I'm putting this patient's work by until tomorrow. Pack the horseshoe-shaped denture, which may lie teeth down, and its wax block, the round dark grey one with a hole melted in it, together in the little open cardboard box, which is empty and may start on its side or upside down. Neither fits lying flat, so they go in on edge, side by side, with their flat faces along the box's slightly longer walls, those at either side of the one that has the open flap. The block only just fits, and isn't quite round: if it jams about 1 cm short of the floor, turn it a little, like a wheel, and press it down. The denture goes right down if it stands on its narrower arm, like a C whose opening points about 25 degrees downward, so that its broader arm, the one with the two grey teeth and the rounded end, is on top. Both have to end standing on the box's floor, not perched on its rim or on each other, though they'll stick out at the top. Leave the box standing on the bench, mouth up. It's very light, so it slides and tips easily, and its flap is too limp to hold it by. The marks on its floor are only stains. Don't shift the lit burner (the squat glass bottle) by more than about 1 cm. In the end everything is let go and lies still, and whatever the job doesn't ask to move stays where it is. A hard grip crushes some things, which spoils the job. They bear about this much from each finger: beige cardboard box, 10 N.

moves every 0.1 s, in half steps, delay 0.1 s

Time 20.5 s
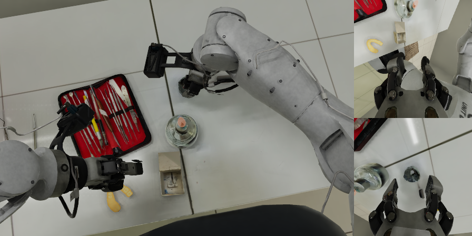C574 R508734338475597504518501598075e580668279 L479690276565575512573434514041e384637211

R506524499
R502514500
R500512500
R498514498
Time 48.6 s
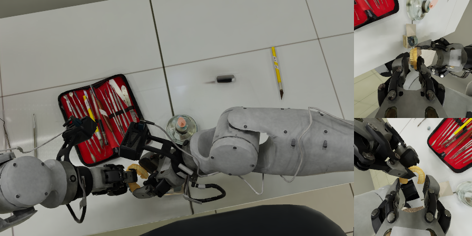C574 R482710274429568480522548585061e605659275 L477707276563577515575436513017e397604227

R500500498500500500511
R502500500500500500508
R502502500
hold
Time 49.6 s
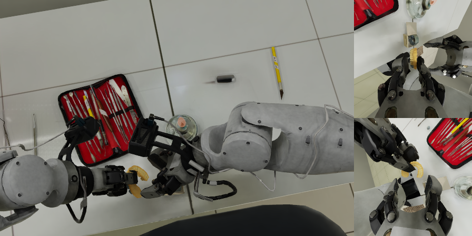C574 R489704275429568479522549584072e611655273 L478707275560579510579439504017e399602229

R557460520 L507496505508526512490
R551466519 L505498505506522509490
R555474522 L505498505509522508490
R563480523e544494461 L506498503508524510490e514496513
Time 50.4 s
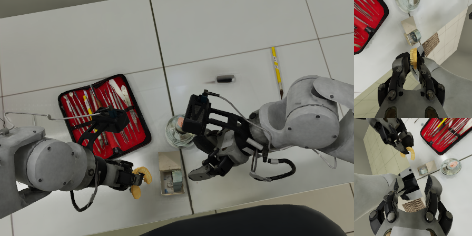C574 R513694283429567479521548585072e628649259 L481707275550587499582452470017e408598236

R564502526 L507498507506522509490
R568502527 L507498505508524510490
R566502526 L506496503508522510490
R565502524 L506496503506522509490
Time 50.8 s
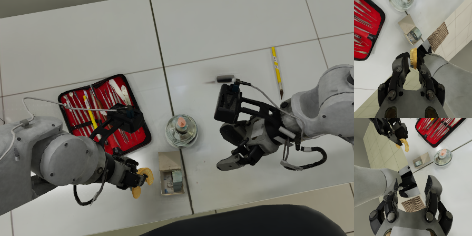C574 R526694287429567479521549585072e633646252 L482707276543590495579459455017e413596239

R569502525 L508498503506524511490e518496511
R564502526 L508498503506522509490e516498511
R566502526 L510498502506522509490
R568502527 L506500501508524512490
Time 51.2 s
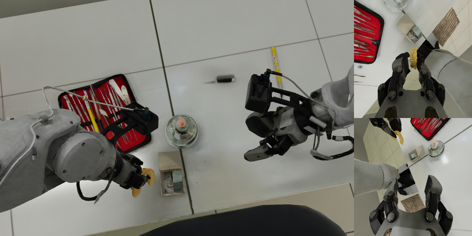C574 R539694291429567479521549585072e637644246 L483707276536593493573467440017e417595242

R566502526 L508498503508522510490
R536500517 L508498503508526510490
R511500508 L508498503508532514490
L509496504510534514490
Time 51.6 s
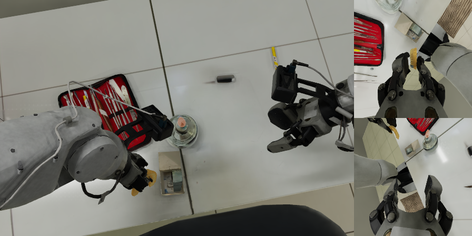C574 R547694295429568480522549585072e638643244 L484707276526596492562477425017e423593244

L511496506512534514490e526496511
L509498504510534514490e526498511
L512500502508534514490
L510500502510534514490
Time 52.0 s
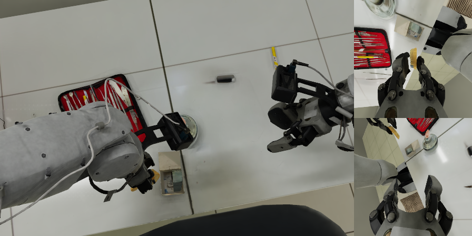C574 R547694295429568480522549585072e638643244 L486707276514599493543488410017e430591247

L511496504512534514490
L510496502510534514490
L510498502508536514490e527498507
L508500501508536512490e521502508
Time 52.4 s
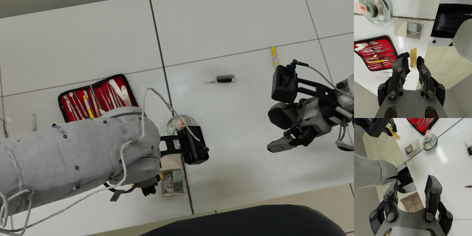C574 R547694295429568480522549585072e638643244 L488707277502600498519498402017e437590248

L512504502508534510490
L508506499506536509490
L508504499505538507490
L508504499505536507490
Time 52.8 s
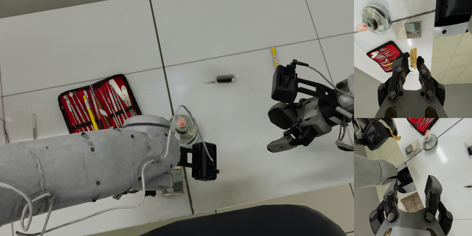C574 R547694295429568480522549585072e638643244 L490708277496600504492503400017e441590249

L508504499505536505490
L508506499505538505490e501510508
L506506501505536507490e499512508
L509508497503536505490
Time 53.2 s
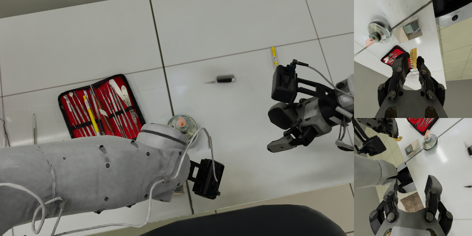C574 R547694295429568480522549585072e638643244 L491709278493599509465506406017e443591250

L509506497503536505490
L509508496503536507490
L509508497503538507490
L507508497503538505490
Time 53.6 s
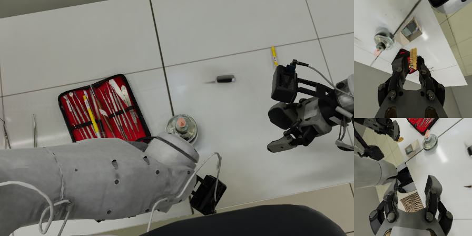C574 R547694295429568480522549585072e638643244 L492710278492599515441507420017e444592251

L507506497505536505490e495512507
L507506497505536507490
L509508497503536505490
L509508497503536505490
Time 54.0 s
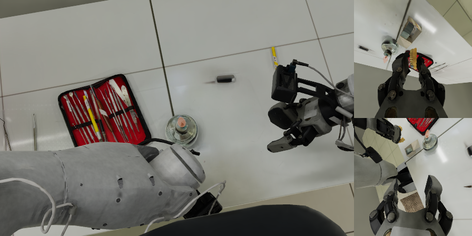C574 R547694295429568480522549585072e638643244 L494712278493598521421507439017e445594252

L507508495503536507490
L507508497503536507490
L509508497503536505490
L507508497503536505490
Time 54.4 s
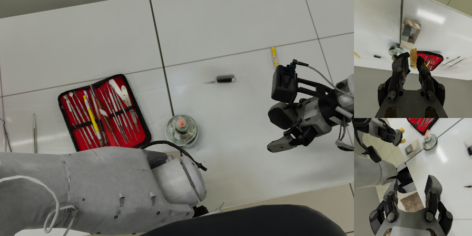C574 R547694295429568480522549585072e638643244 L495713279495596526407505463017e445595253

L505508495503536507490
L505508497503536507490
L505508497503536507490e523486494
L501506496501520504490e521486494
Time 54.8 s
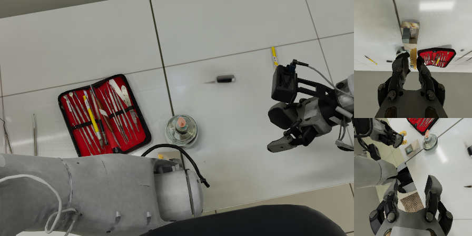C574 R547694295429568480522549585072e638643244 L497715278499596529401502490017e446595253

L496500501502506502490
hold
hold
hold
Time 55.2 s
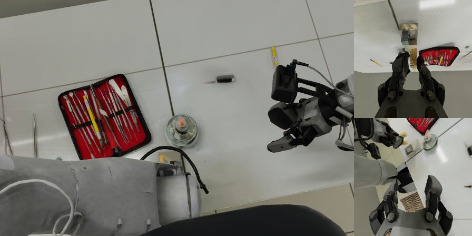C574 R547694295429568480522549585072e638643244 L496715278499595530400501492017e448595253

hold
L501516494500498498490
L502532486501498494490
L499538482
L499534486498500498490
L501532494
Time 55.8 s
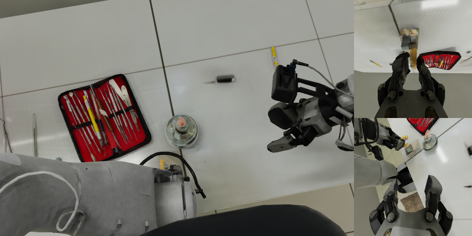C574 R547694295429568480522549585072e638643244 L496722276502595530400504492017e448599255

L498534498
L500530500
L500526498500498498490
L502520498
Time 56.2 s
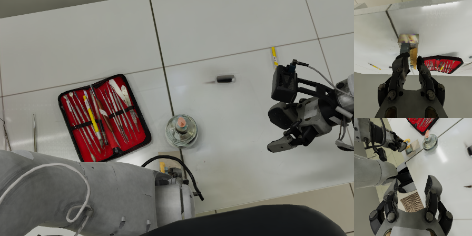C574 R547694295429568480522549585072e638643244 L496726276502595531401505491017e449602257

L500514498
L502512500
L500514500500500498490
L500516498501502496490
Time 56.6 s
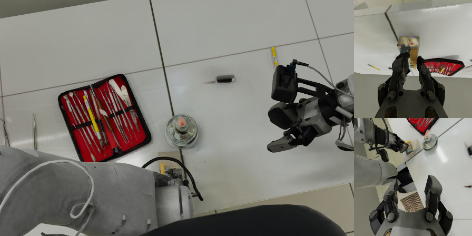C574 R547694295429568480522549585072e638643244 L496729276503595531401506491017e449604258

L500516498
L498512498
L500506500
hold
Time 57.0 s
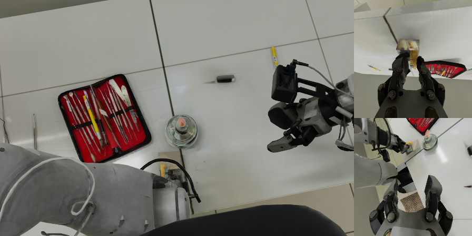C574 R547694295429568480522549585072e638643244 L496731275504595531401507491017e449606259

hold
hold
L498500500500500498514
L496500499500500498507
L494500499
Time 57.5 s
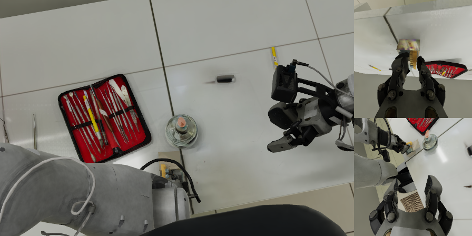C574 R547694295429568480522549585072e638643244 L496731276505595531401508492025e449606259

hold
L498488500
L498474500
L500464502
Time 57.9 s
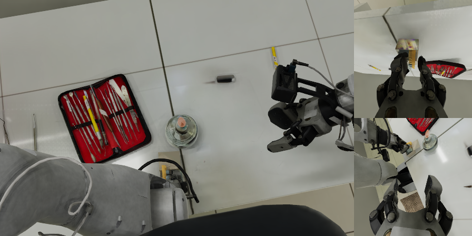C574 R547694295429568480522549585072e638643244 L496729275505595531401508492024e448604258

L500460502
L500446500
L500432500
L502416502
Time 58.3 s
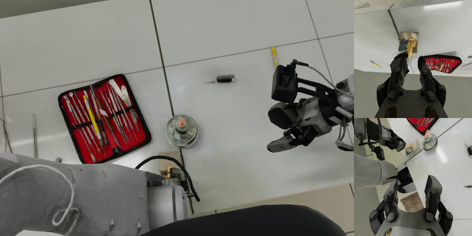C574 R547694295429568480522549585072e638643244 L496719275505595530401508492024e445597254

L501406504
L501440504
L501478504
hold
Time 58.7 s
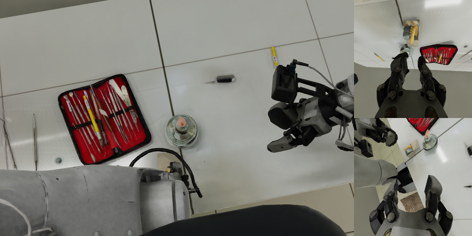C574 R547694295429568480522549585072e638643244 L496708276505595531401508492024e441589248

hold
hold
hold
hold
